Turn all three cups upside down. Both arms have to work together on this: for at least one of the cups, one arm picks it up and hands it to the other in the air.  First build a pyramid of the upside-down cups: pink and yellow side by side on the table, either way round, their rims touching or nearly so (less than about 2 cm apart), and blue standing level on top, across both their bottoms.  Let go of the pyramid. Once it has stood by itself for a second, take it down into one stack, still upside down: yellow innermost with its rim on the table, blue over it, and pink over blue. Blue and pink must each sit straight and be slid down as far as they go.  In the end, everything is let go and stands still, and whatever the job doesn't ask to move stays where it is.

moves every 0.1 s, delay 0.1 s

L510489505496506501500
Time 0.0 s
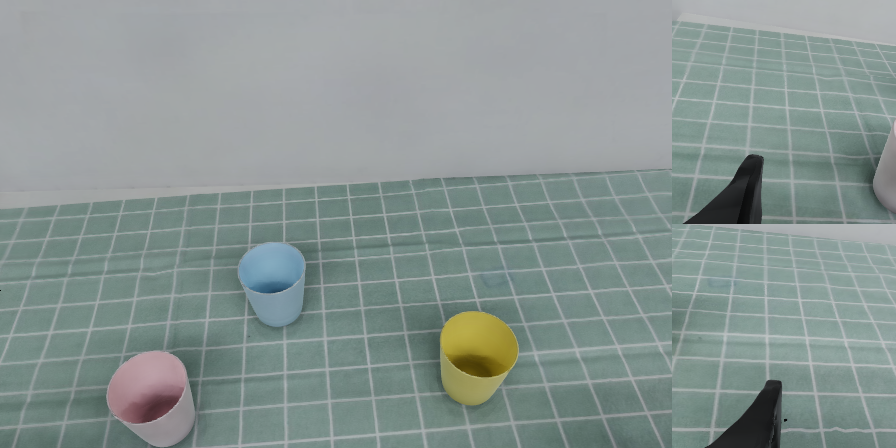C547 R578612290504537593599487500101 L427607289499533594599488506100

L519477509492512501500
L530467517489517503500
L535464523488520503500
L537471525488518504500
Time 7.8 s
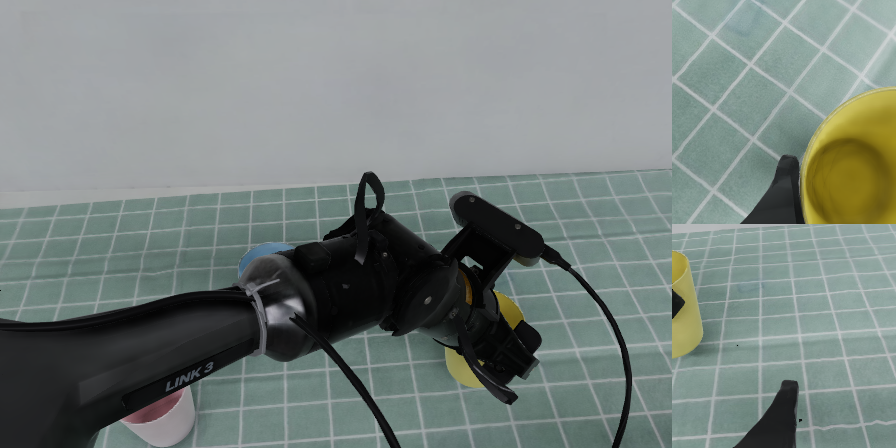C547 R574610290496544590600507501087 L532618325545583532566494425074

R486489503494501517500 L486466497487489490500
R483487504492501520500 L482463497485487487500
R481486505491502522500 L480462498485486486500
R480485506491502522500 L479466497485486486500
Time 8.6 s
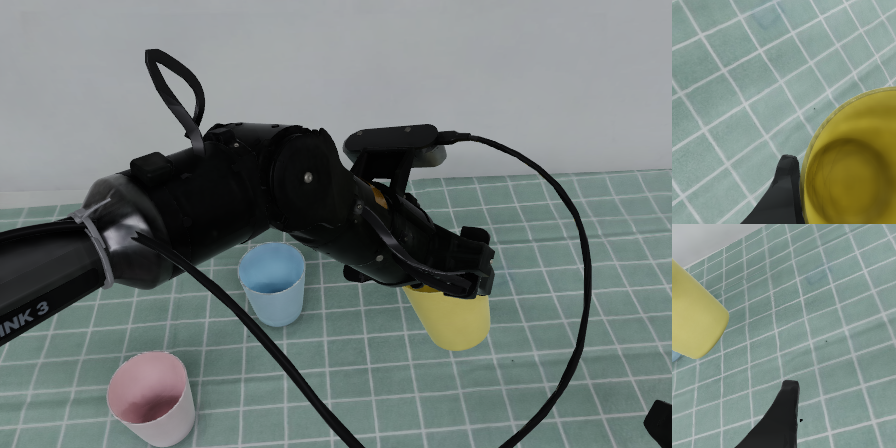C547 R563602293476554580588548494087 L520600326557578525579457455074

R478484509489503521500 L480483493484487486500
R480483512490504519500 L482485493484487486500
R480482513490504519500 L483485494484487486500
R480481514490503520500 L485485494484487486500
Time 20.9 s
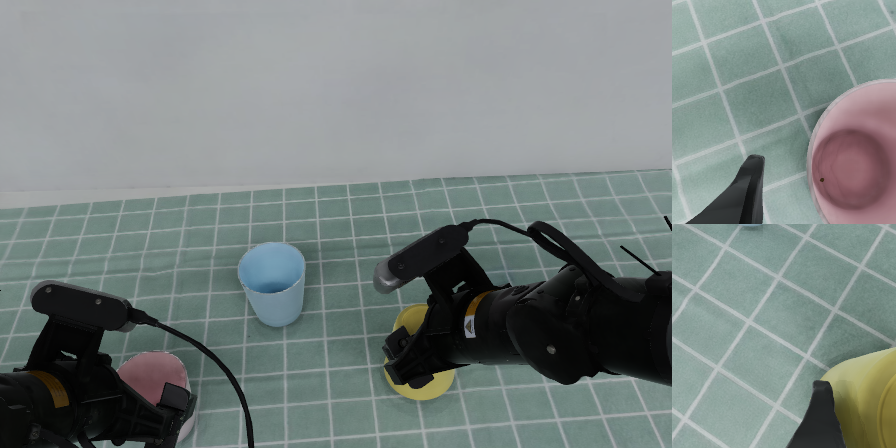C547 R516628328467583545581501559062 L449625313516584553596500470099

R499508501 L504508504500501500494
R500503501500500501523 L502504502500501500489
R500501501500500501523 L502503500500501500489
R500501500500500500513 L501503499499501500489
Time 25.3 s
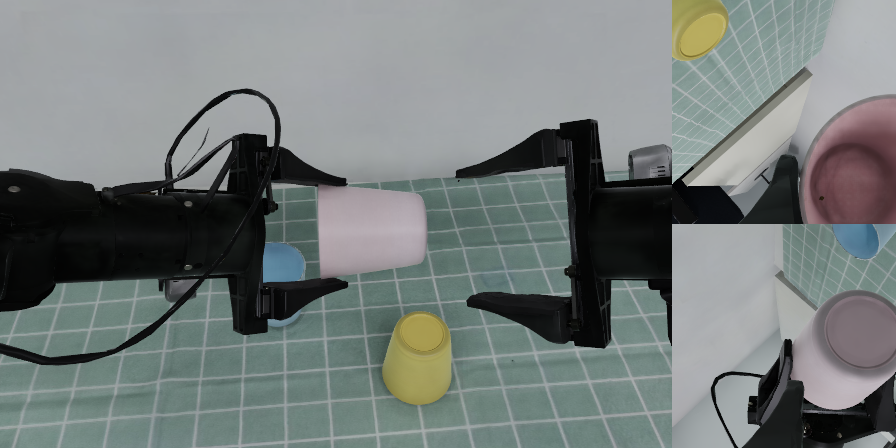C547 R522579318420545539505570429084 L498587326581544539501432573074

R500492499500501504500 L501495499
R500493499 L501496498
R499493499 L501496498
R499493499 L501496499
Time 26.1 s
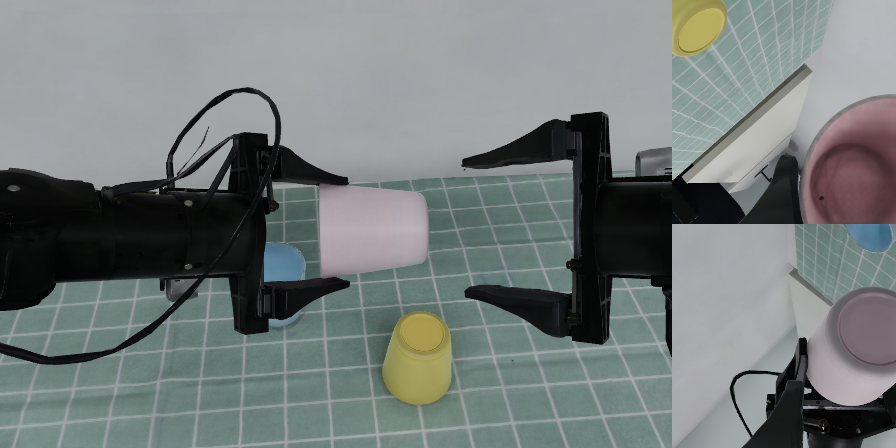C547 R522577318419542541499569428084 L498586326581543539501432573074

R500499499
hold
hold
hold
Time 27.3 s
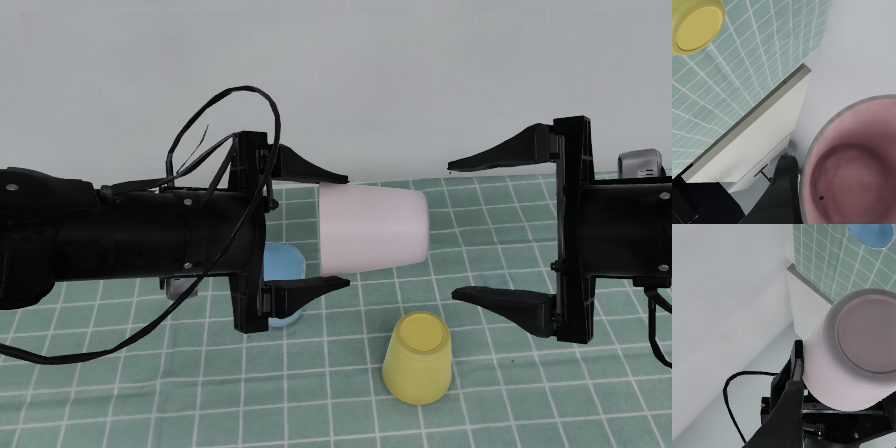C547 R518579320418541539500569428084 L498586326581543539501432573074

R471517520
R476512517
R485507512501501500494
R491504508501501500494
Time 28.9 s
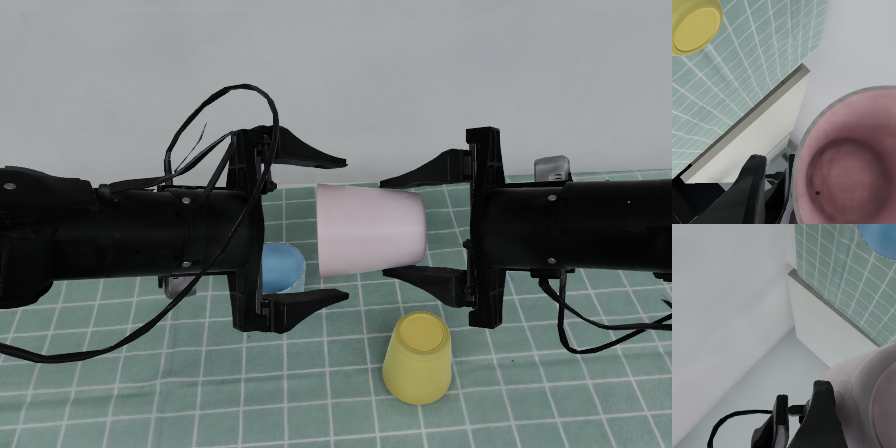C547 R508586327418541540500569428061 L498586326581543539501431573099

hold
hold
hold
R506497497 L489498496501500501500
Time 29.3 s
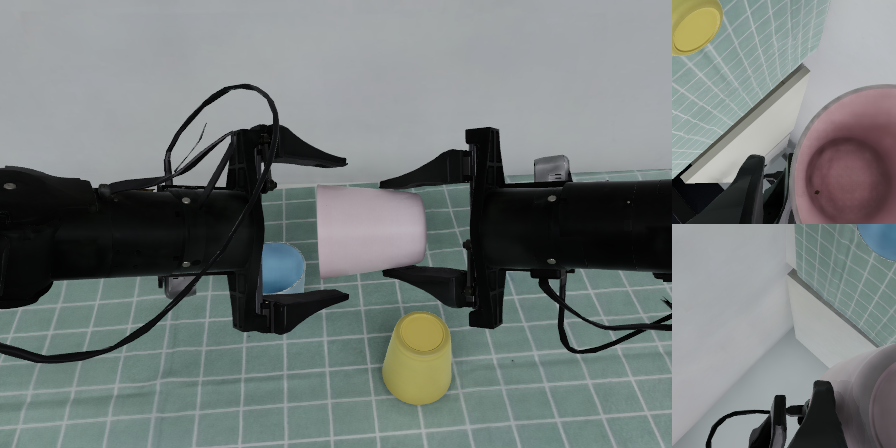C547 R508586327418541540500570429061 L498586326581543539501431573099

R513494494 L478494492
R517492493503496495500 L470500493504505507500
R520491492507493490500 L467510496507509513500
R521494494510489485500 L471521502510512517500
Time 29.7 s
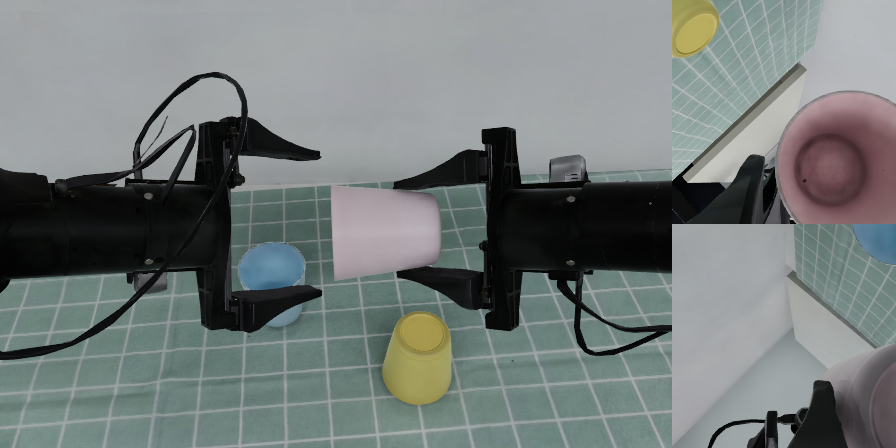C547 R512586326418543539503571429061 L491583325581543539504429570099

R522495497512488483500 L476525507512513518500
R522497501513487482500 L482528511512513518500
R522500504514486481500 L485532514512513519500
R520503507514486480500 L488532514512513519500
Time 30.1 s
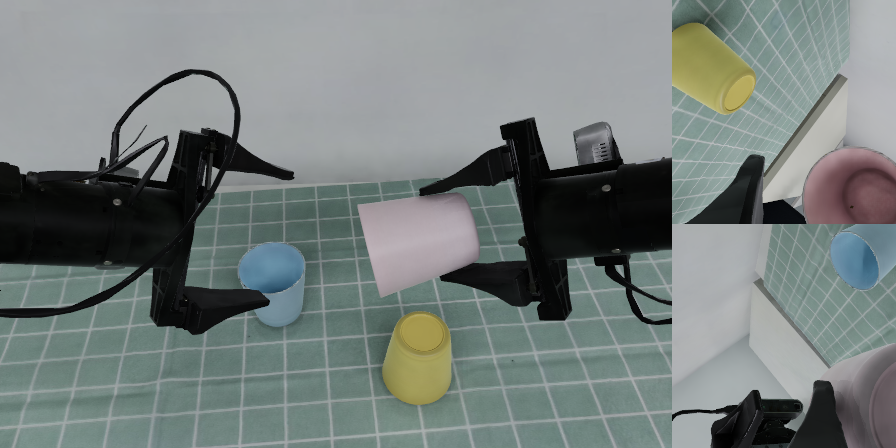C547 R518585325422552535524576440061 L484589327577553535526423558099

R519507510513487480500 L489530513512513519500
R518511512513487480500 L489528513511512519500
R518512513513487480500 L489527514512512519500
R517512514513487480500 L490526513512512519500
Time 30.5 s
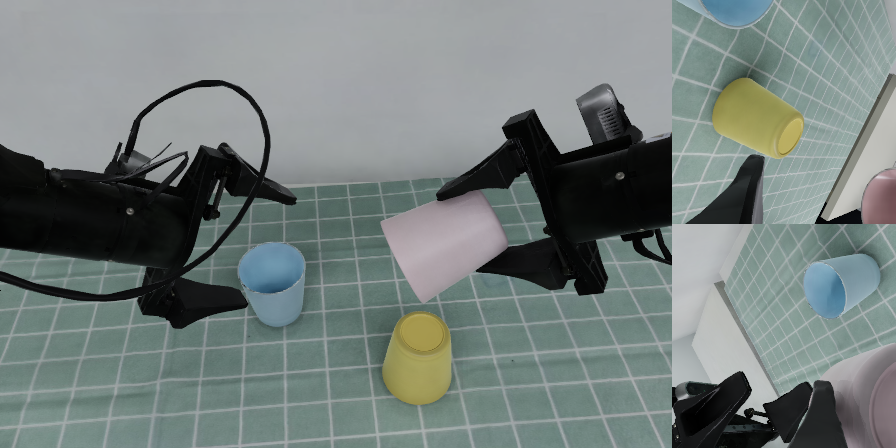C547 R524588328429563532548576457061 L480596331571563531548423543099

R516512514513487480500 L491525513513512519500
R515514514513487480500 L492523513513512520500
R514515513513487481500 L493521512513512520500
R513516513514487481500 L493520512513512519500
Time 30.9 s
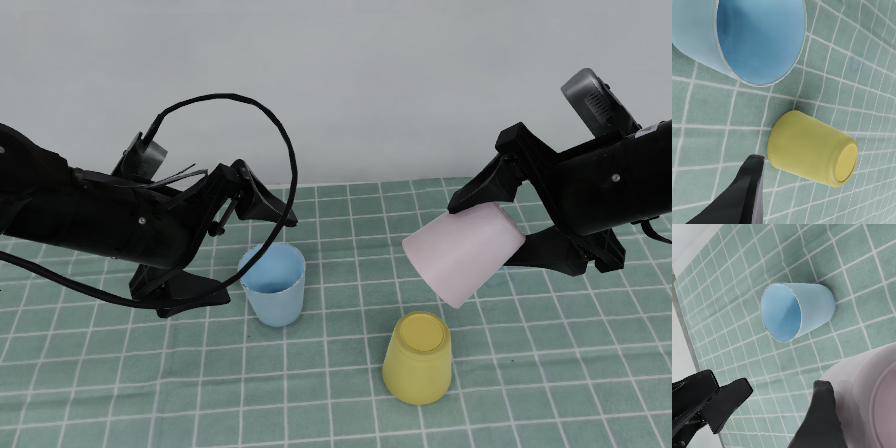C547 R529593332438572531568569475061 L478602333563571531567430524099

R512516514515487480500 L494520512513512519500
R510516514515488480500 L494519511513512519500
R509517513515488480500 L495518511513512519500
R509518512515488480500 L495517511514512519500
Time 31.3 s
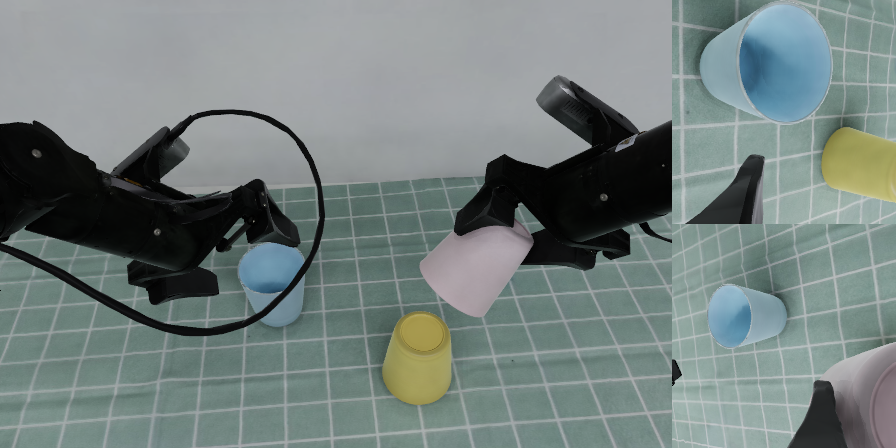C547 R532599335449579533583556495061 L476606336553578533582443505099

R509520510514488480500 L496515511514512519500
R508522509514488480500 L496514511514512519500
R507522508514487480500 L496515510513512519500
R506522507514487480500 L497514510513512519500
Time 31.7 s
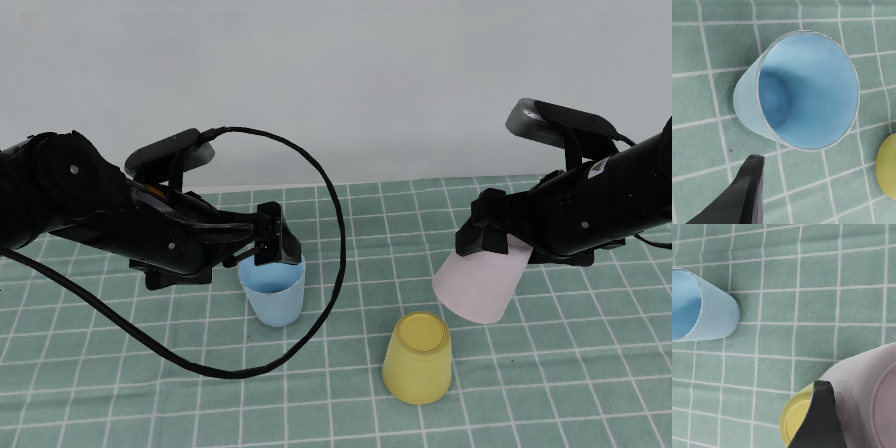C547 R534605337460583539592537515061 L475609338542583537591460486099

R506521507515487480500 L498514509514513519500
R505521507515488480500 L498513509514513519500
R505520507515488481500 L498513508513513519500
R503520506511491486500 L499513507512511517500
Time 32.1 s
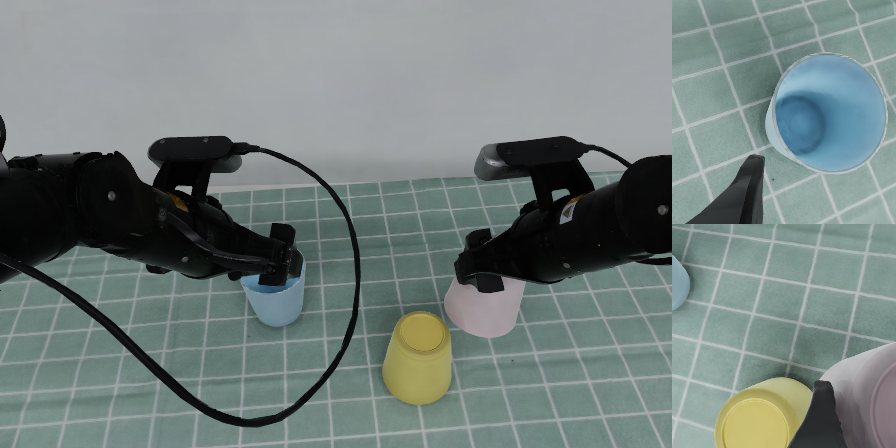C547 R535613338472584546594514533061 L475611340532584544593482468099

R502518505508495491500 L500512506510509514500
R501512505505498496500 L500511505507505510500
R500510504503499498500 L500509504503503505500
R500508504 L501508503
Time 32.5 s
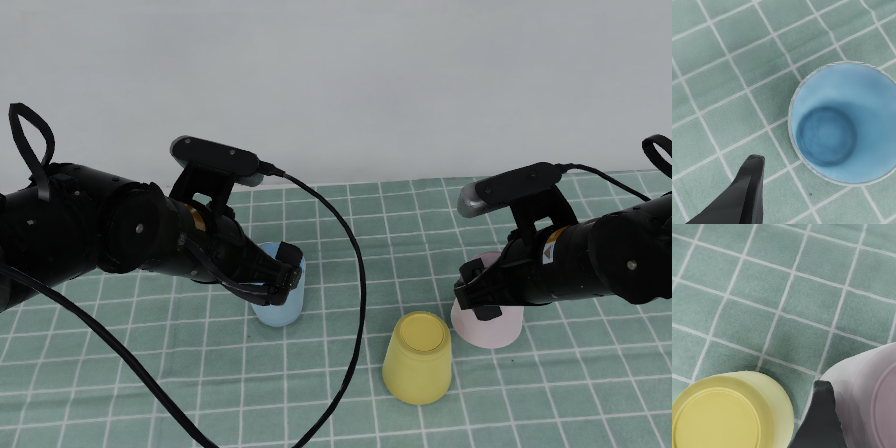C547 R536619338477584550592502539061 L474613341524583550591499458099

R500509504 L501507502
R500507503 L501507502
R500507503 L501507502
R500507503 L501506502
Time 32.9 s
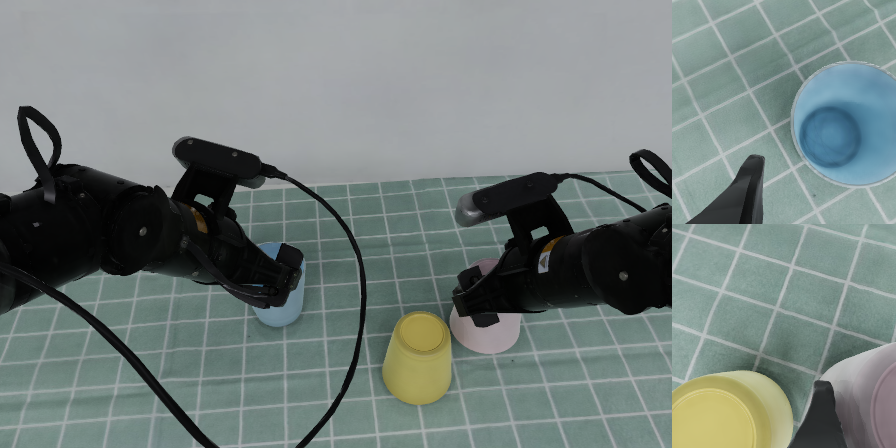C547 R536622338477584550592502539061 L474613341524583550591500458099

R500507503 L501504501
R500505503
R500502503
R500500503
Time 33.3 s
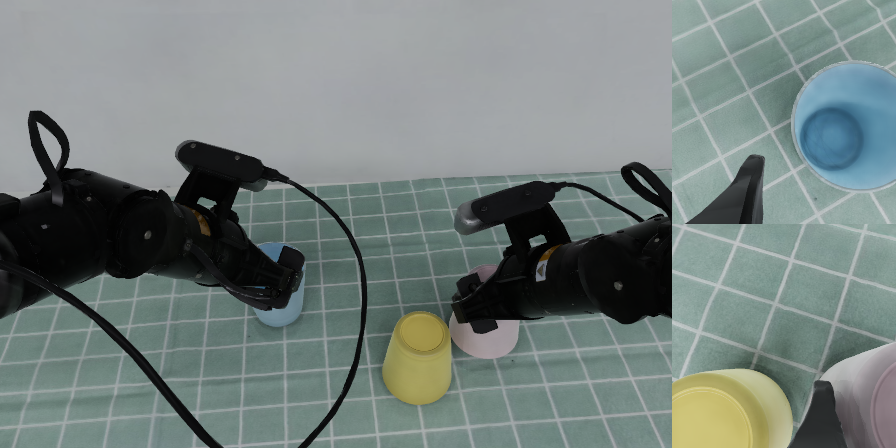C547 R536624338477584550592502539061 L474615342524583550591500458099

R500499503
R500499503
R500499503
R500500503
R500500502
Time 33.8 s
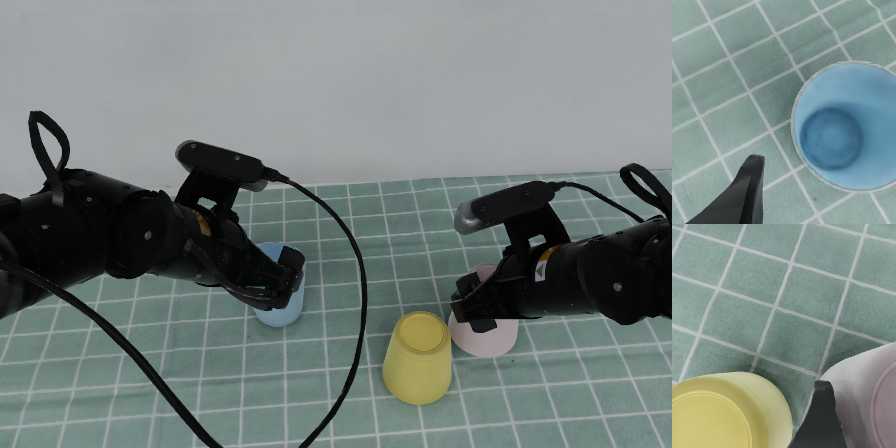C547 R536624339477583550592501539061 L474615342524583550590500457099

hold
hold
hold
L502511505
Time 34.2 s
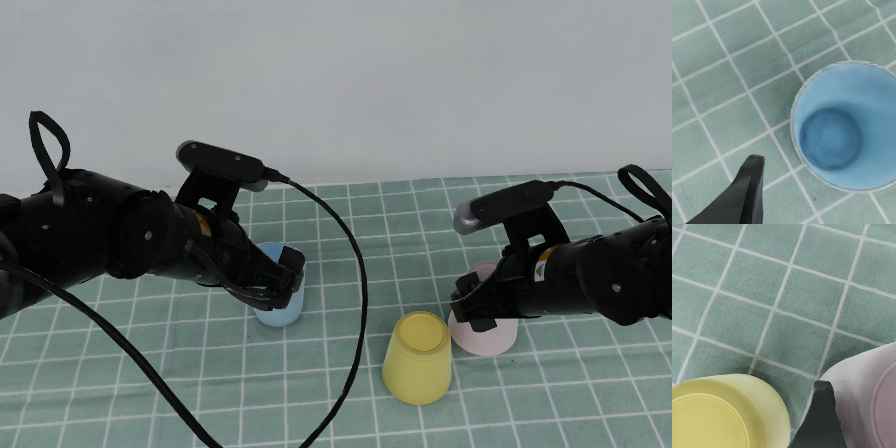C547 R536624339477583551592501540061 L474615342524583550590500457099

L505521511
R499506499501500502500 L508529516
R498513498503500503500 L509530518
R498516498502500502500 L508523517
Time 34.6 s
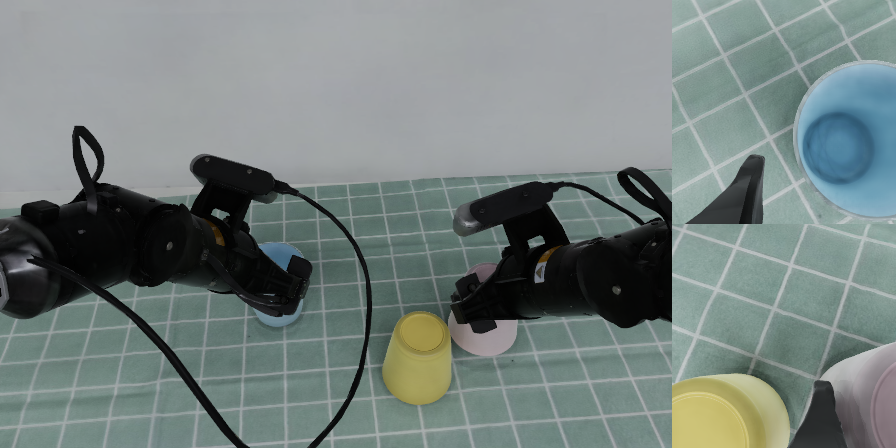C547 R536625339477582552591501540061 L476622345523584549590500457099

R499516499 L507514516
R499511500 L505506512502500500494
R499508500 L504501509502500500494
R500505500500501501515 L503498506502500500489
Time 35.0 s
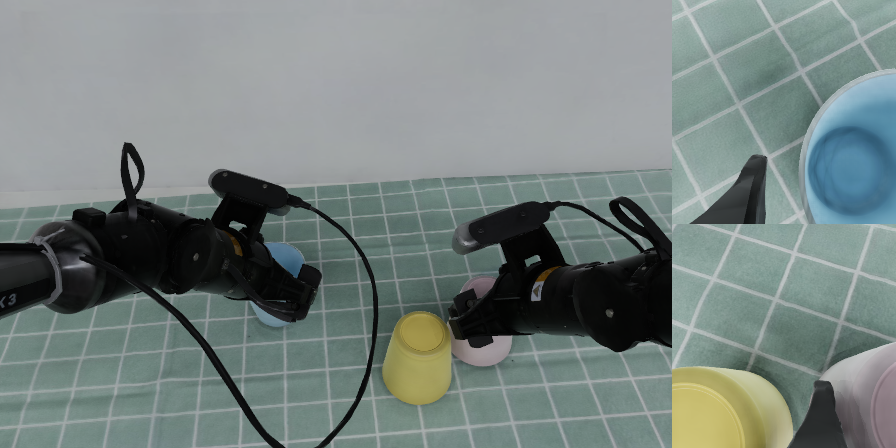C547 R535630338476581553591501541061 L477629348523585548590500457097

R500504499499501501515 L502496505502499499489
R500504498499501500509 L502495504502499499489
R500502498 L501495504501499499489
R500502498 L501496503501499499489
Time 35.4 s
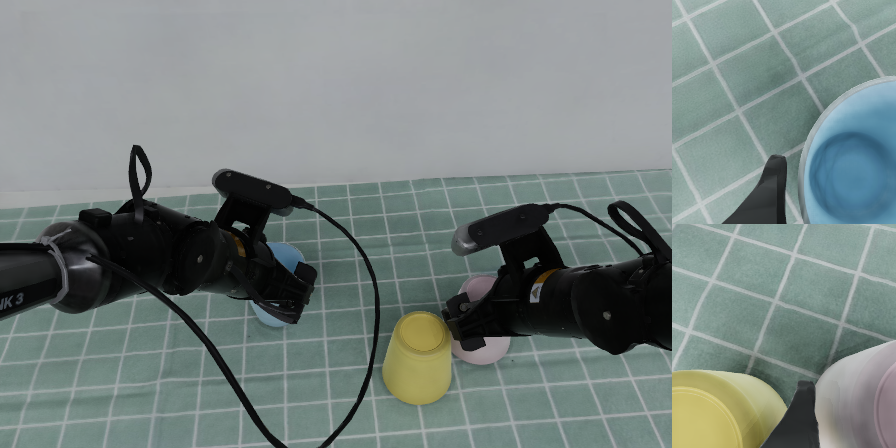C547 R535630339476581553592501540075 L478630349522584549590501456080

R500502498 L501496502501499499489
L500498501500499499489
L500498501500500499489
L500498501500500500494
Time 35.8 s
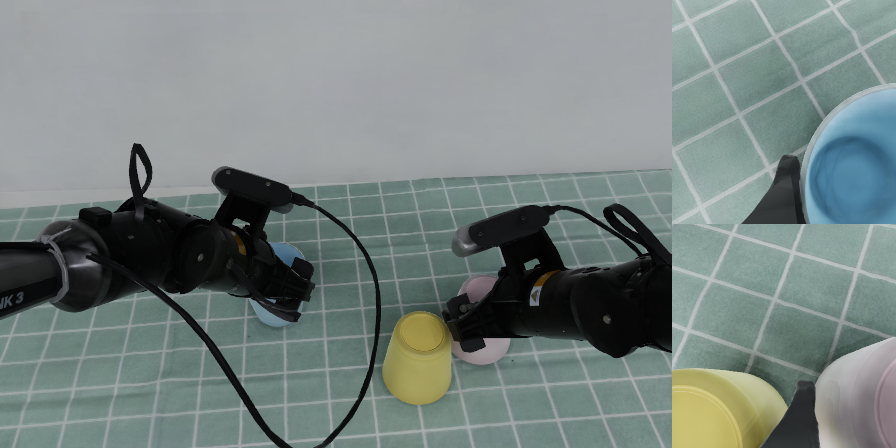C547 R535631338476581553592501539075 L478629349523584550590501457073

L500498501500500500494
R502489496 L500484500500499499494
R503477492 L500471498499499498504
R505467489498501502500 L502459495495495493500
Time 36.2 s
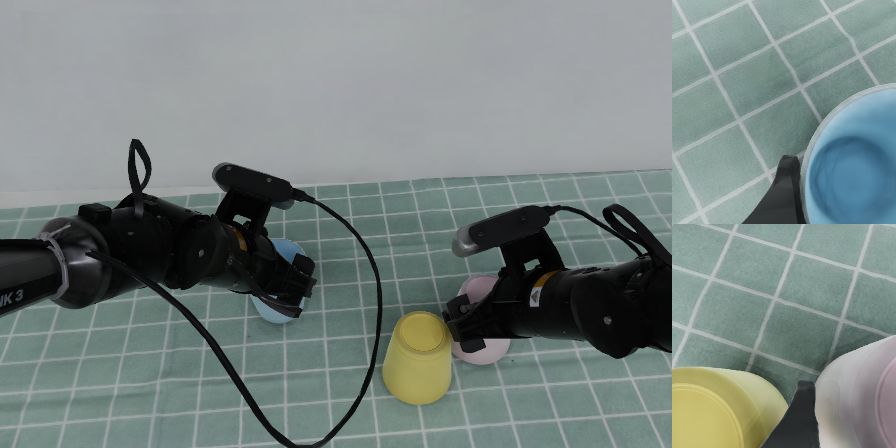C547 R536630338476581553592501539075 L478627350523584550590501457073

R505461487497502504500 L504451492491491488500
R503459487494506510511 L506453488489489485500
R502456488491510515511 L506457485487488483500
R499456488489512519506 L508463482486488482500
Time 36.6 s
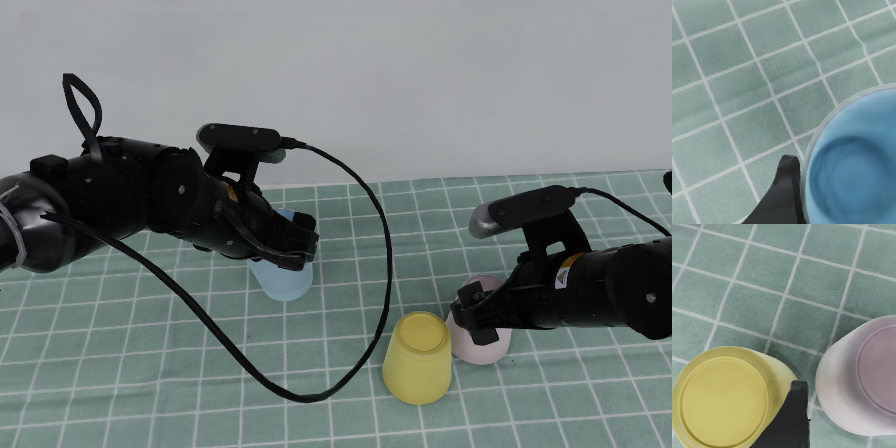C547 R537619333474583550593508536082 L481613348529584545593487466073

R495456487488512520500 L510467481486487482500
R491457486488511520500 L511470480487487482500
R488458486488512520500 L511472480487487482500
R487461486488513520500 L511475481487487482500
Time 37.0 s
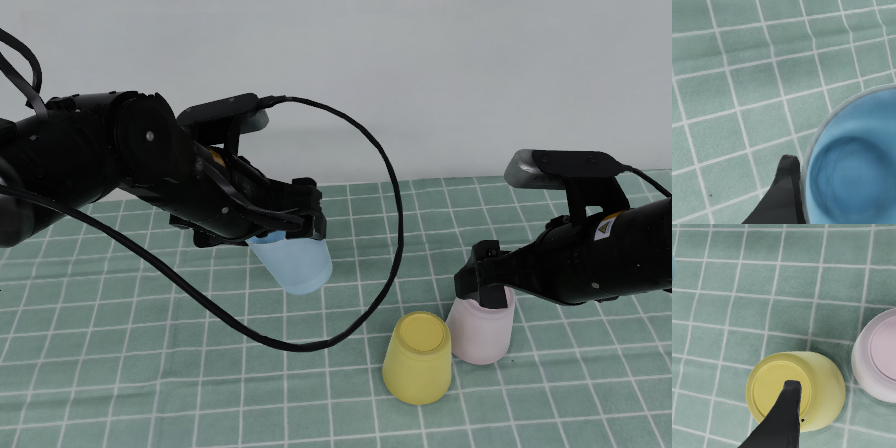C547 R535607329464583543593530521086 L484604343539584538592465482073

R486463487488513521500 L511477481487488482500
R487466488488513521500 L511479482487488482500
R487467489488512521500 L510481482487488482500
R487468490488512521500 L509483482487487481500
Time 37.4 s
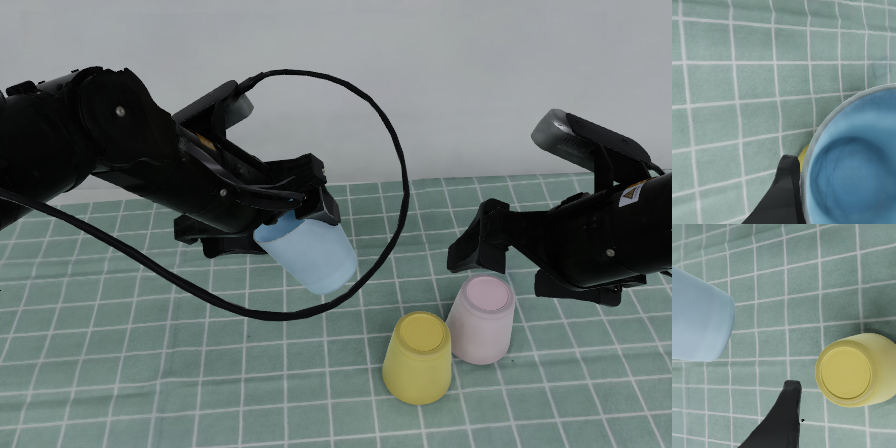C547 R532599326455580538588548503086 L488598339548581534586449499073

R488469490488512521500 L509486482486487482500
R489471491488512521500 L508488483486488482500
R490472491488512521500 L508488485486488482500
R490473492489512521500 L507488486486488482500
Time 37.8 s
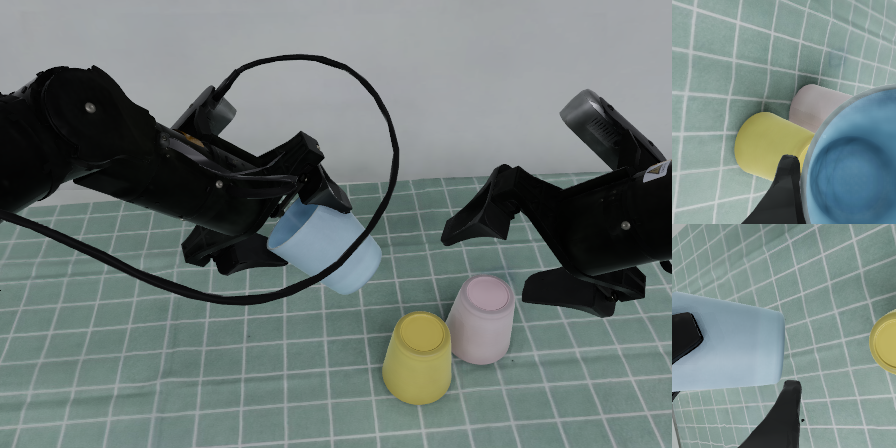C547 R528592322443575534573565480086 L492593334559574531572433521073

R490474493489512521500 L507488487487487482500
R491476493489512520500 L506489488487487482500
R492479492488512520500 L505489490488487481500
R493481492487512521500 L504489492488487481500
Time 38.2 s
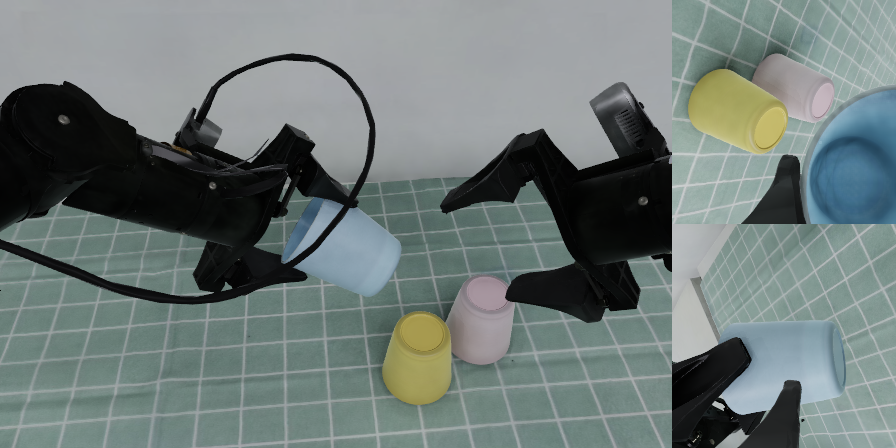C547 R526586321434567535557574464086 L494591330567568530557427538073

R493482492487511521500 L504489493488487481500
R493483492488511521500 L504489493488487482500
R494484492488511521500 L504489493488487482500
R495486494492508515500 L502491495492490487500
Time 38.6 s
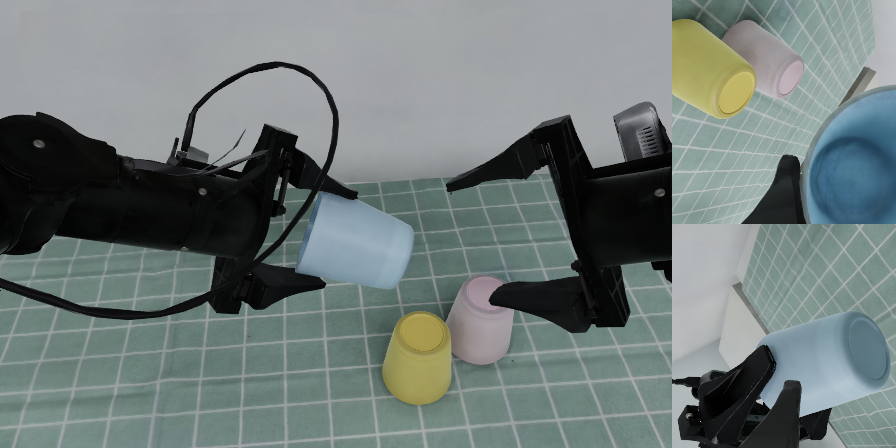C547 R524582320427558536535577446086 L496589328575558532536424554073

R496486496492508515500 L502492496492490487500
R497486497491509517500 L502492496491490485500
R497486497491510518500 L502492495490490485500
R497485498492510517500 L502492494490490485500
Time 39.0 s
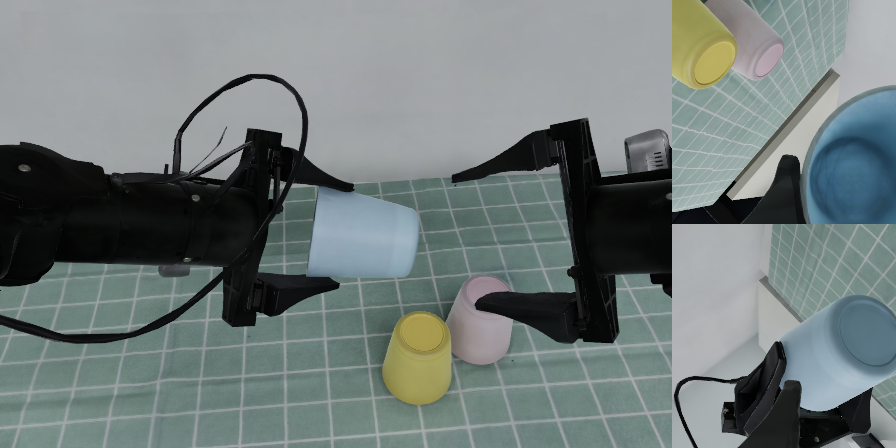C547 R522580318421549537514573433086 L497588327579549536515427567073

R498487499495507511500 L501493495494494490500
R499489500498504507500 L500494497497496494500
R500491499500502504500 L501495497499499497500
R499492499501501503500 L500496497
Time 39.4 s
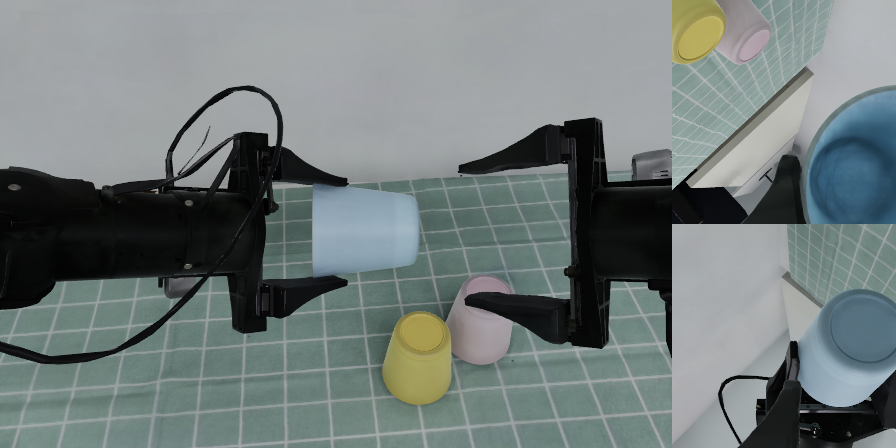C547 R522578318420544540502569428086 L498587327581544539503430572073

R499492499 L501496496
R499492499 L501496496
R499494498 L501497497
R500496499 L501499497
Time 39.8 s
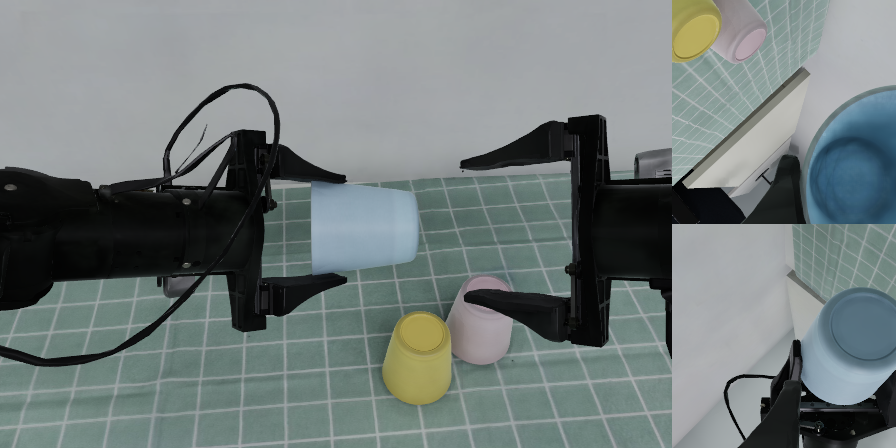C547 R522577318419542541500569428086 L497586327581543540502430572073

R500498499 L501500498
L501500498
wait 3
R490508508500498501500
R480516515500497502500
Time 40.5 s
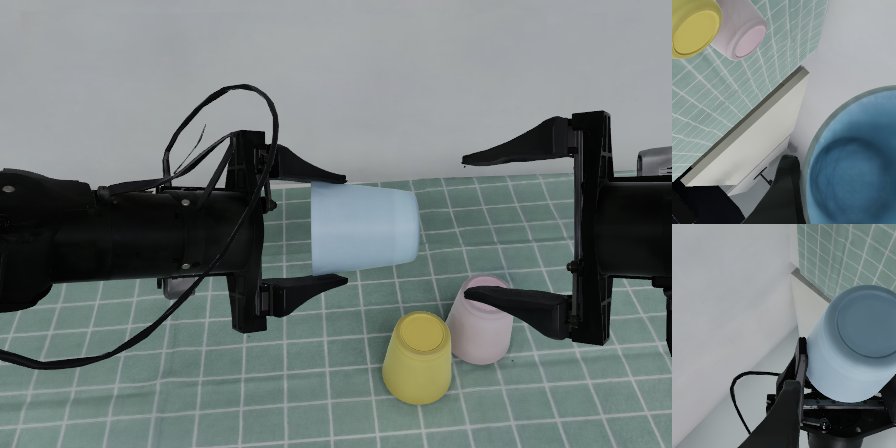C547 R522576318419541542499570428086 L497586326581543540501431572073

R482516515
R477517516500498501500
R471518517500497501500
R474514515
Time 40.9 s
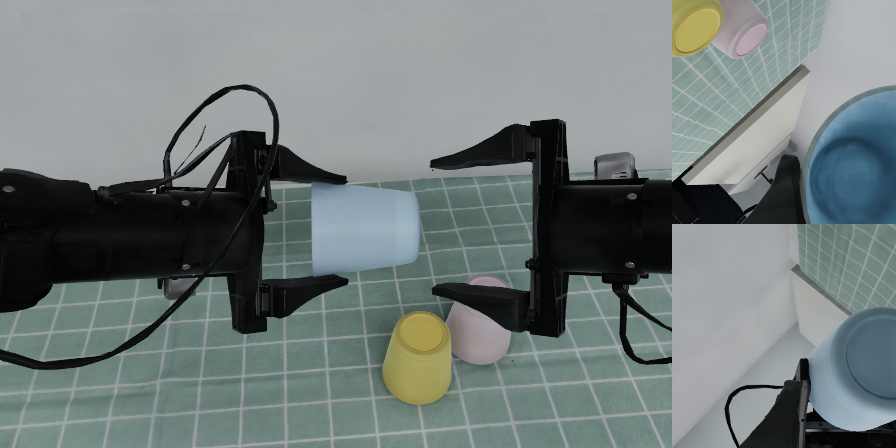C547 R516582322417540540499569428086 L498586326581543540501431572073

R478510514
R480506512
R484504510502500500494
R488503507502500500494
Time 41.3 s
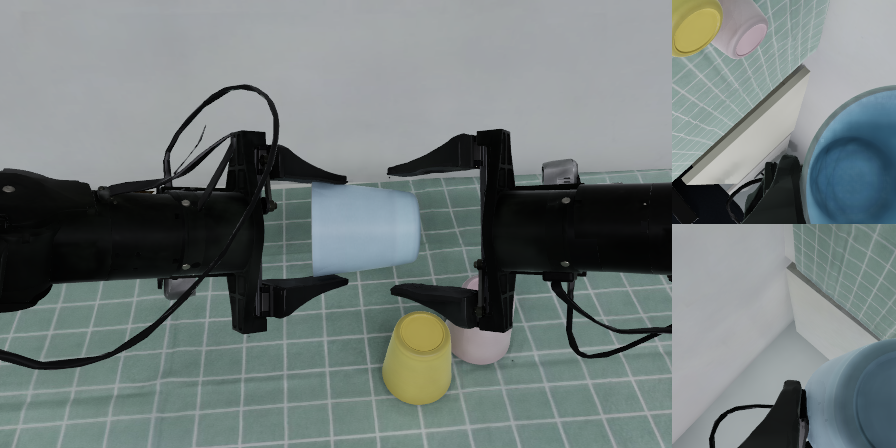C547 R509586326417540538500569427085 L498586326581543540501431572073

R493501505501500500489
R495500503501499500489
R496500502501499500489
R496499502501499500489
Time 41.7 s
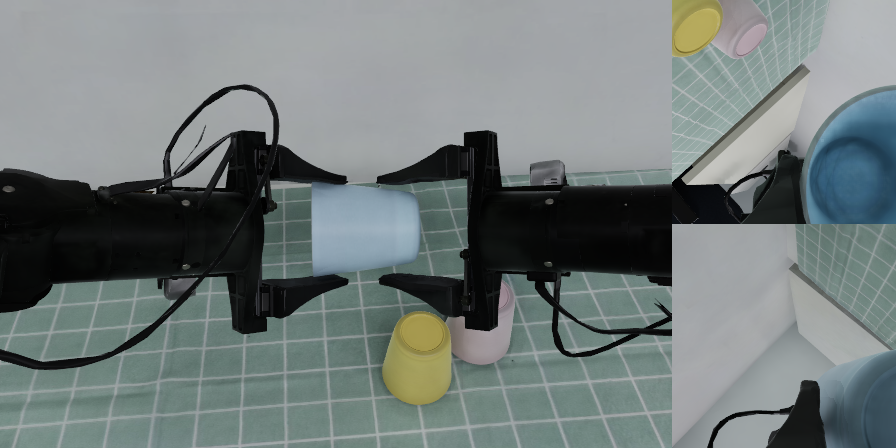C547 R507586327417539539499569428070 L498586326581543540501431572073

R496499502501499500489
R496500502500499500489
R497501501500499500489
R497500500500499500494
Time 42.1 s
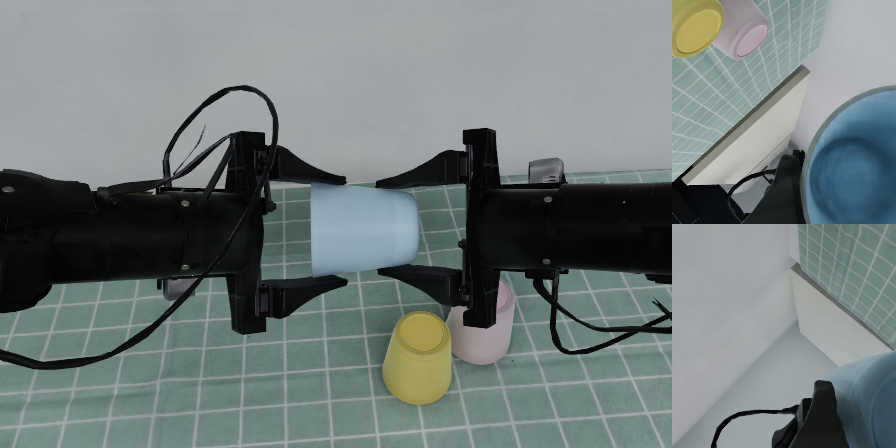C547 R507586327417539539499570428060 L497586326581543540501431572073

R498500500500499500494
R498500500500499500494 L501499499500500500528
R499500499500499500505 L501499499500500500528
L500499500500500500518
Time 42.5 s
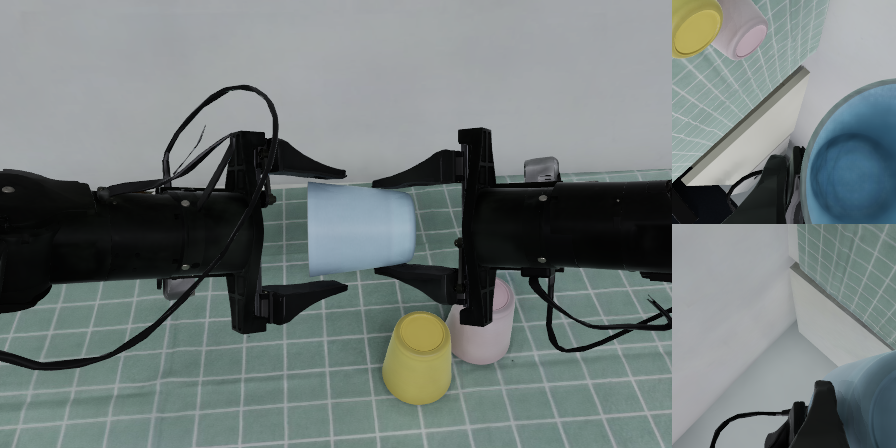C547 R506587328416539538499569428060 L498586326581543540501431572090

L499500501
L498501502
L498501502
L499501501
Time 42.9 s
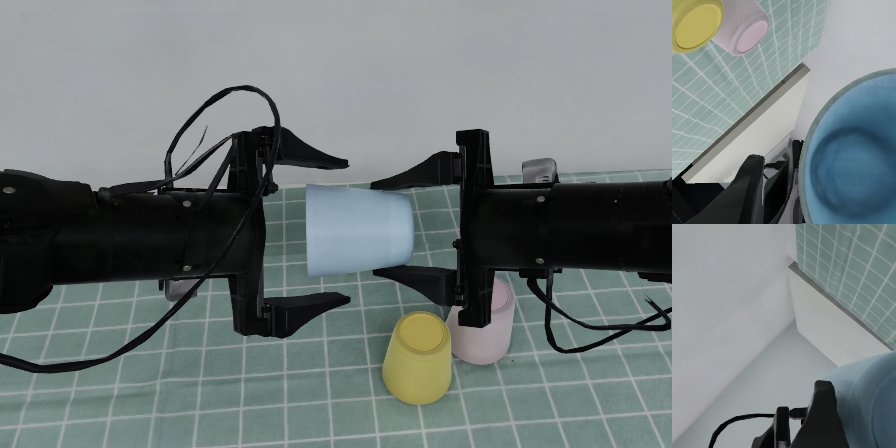C547 R506587327416539538500569428060 L498585326581543539501431572100

R509496496501500499500 L487496496
R517493493501499498500 L475491491501500502500
R523494492505496493500 L466491487504501506500
R526497492508493488500 L463495486507501510500
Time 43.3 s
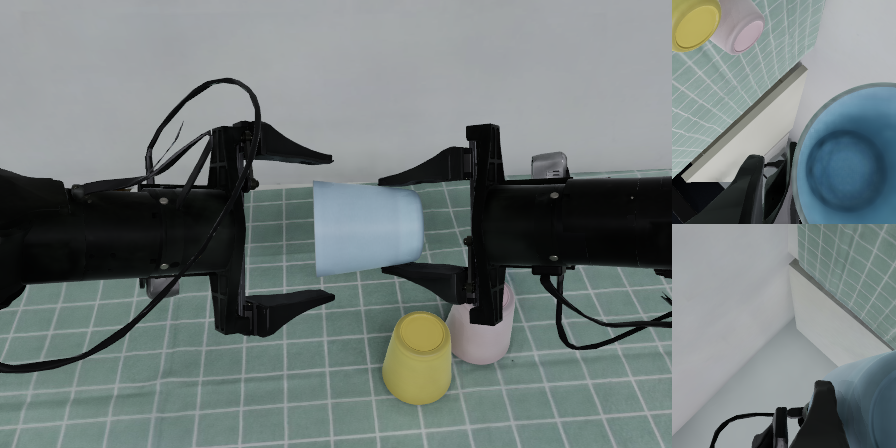C547 R509585326416539538502571430060 L493583324581542540502430571100

R525503496511490485500 L465501488509502513500
R523504500512489483500 L468504491509502514500
R520507504513488483500 L472507493510502515500
R517510507514488482500 L475508494511502515500
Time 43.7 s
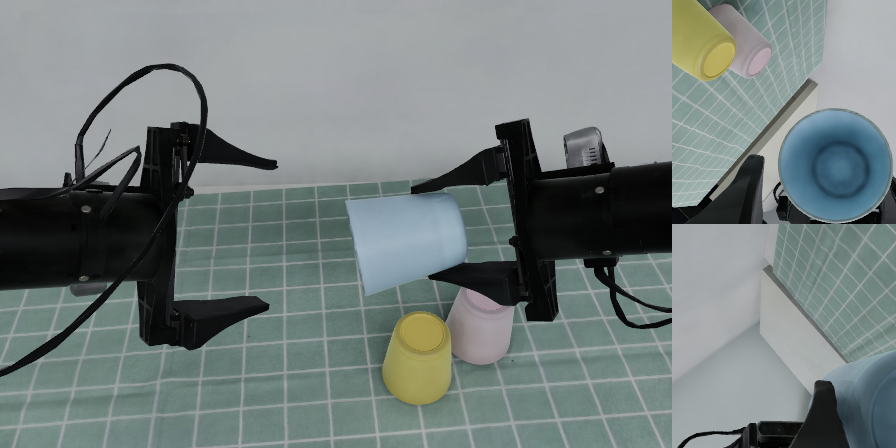C547 R516585325419548533520577439060 L483581321576548543512424564100

R514514509514488482500 L478508496511502515500
R512516511513488482500 L480508498511502515500
R511516511513488482500 L482507499510502514500
R510516511513488482500 L483507499509501513500
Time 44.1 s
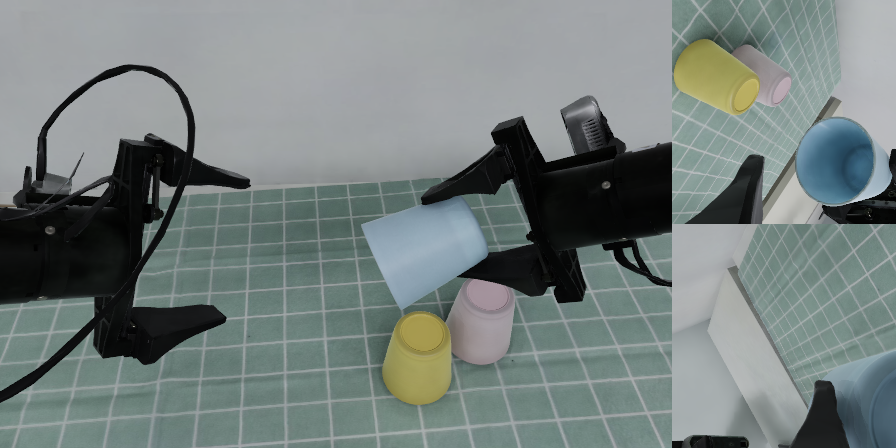C547 R520588327424558530543579456060 L476582318570554546525420555100

R509515510513488482500 L488505501506500509500
R508515510514488482500 L492504503504499505500
R507514509514488482500 L494503504503499503500
R506513508514488482500 L495502504502499502500
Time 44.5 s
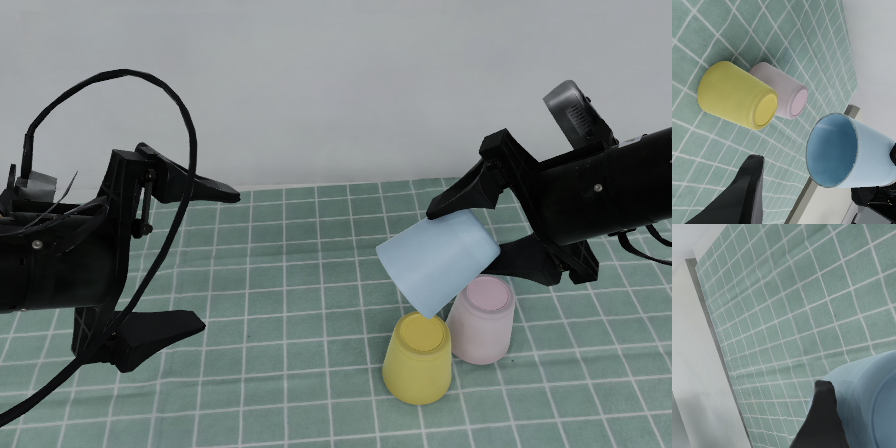C547 R523592330431566528560575473060 L474583317567557547532420551100

R506512509515489482500 L496502504
R505512510515489482500 L496502504
R505511510515489482500 L497502503
R505510510515489482500 L497501503
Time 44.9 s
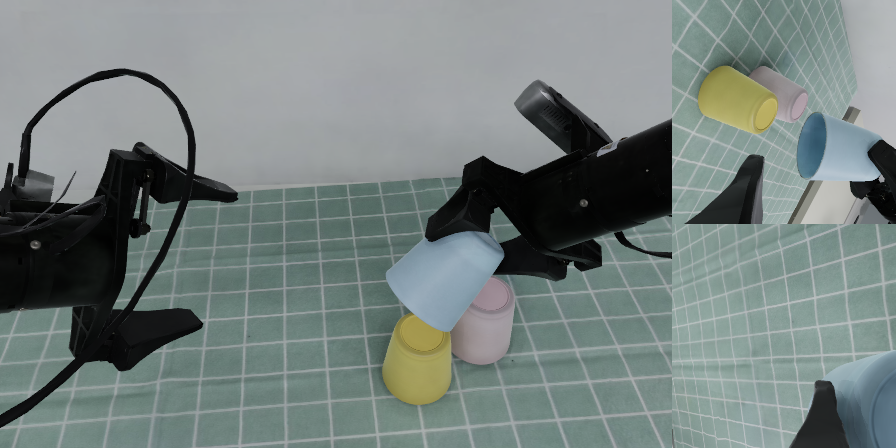C547 R524596330441575529578563496060 L473583318566557548533420550100

R505509510516489482500 L499501502
R504509510516489482500
R504508509516489483500
R504508508516489483500
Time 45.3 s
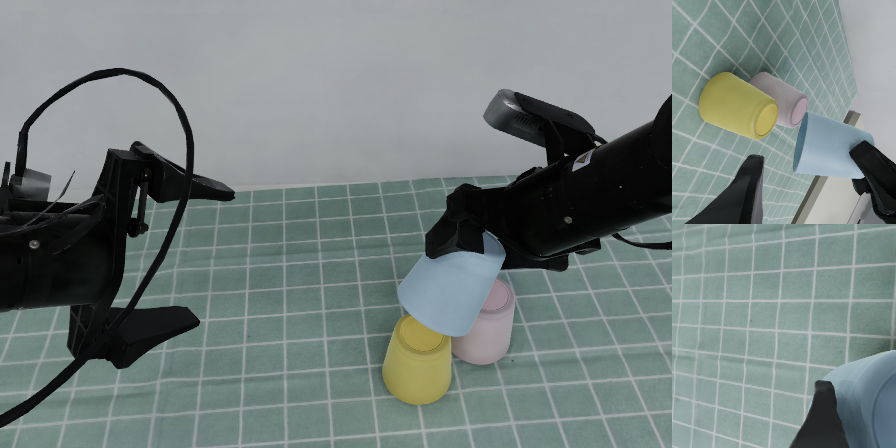C547 R525599332451581533587546516060 L473583318565557549533420549100

R503508507516489482500
R503508505516489482500
R503507505516488482500
R503506505516488483500
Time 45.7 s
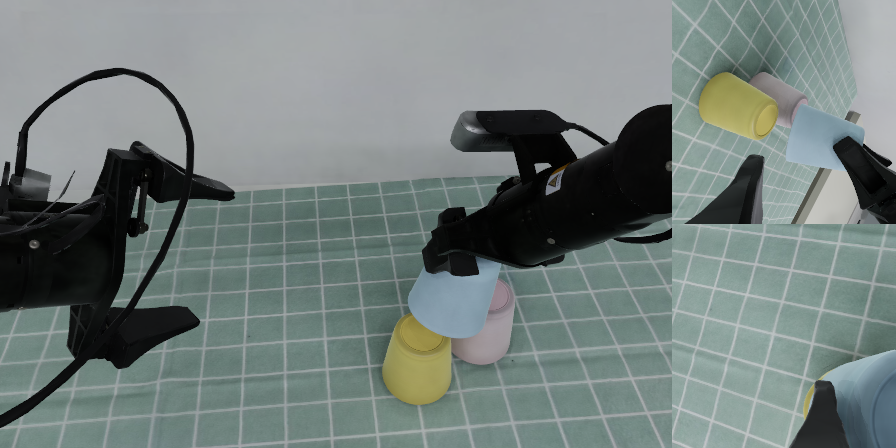C547 R525602333462584539591525535060 L473583319565557549533420549100

R503503505515490485500
R502502505514491487500
R502500504510494492500
R501498504506498497500
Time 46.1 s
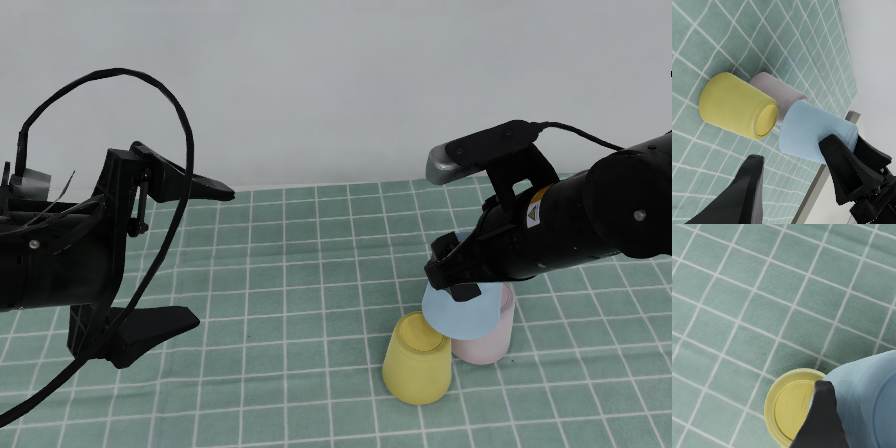C547 R526604333471584546588504548060 L473583319565557549533420549100

R500497503504500500500
R499497503503500501500
R499497503503500501500
R499497503503500501500
